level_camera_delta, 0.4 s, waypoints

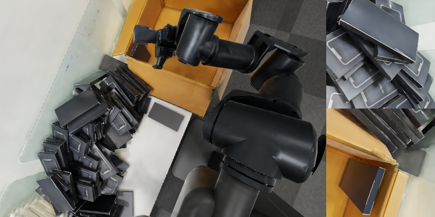R -150 598 304, -58 80 16, 8 -14 99, 107. L -433 568 -390, -62 59 51, 64 1 77, 107. Camera 851, -18 98 11, 98 18 0

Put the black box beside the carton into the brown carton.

R468496416500497513500
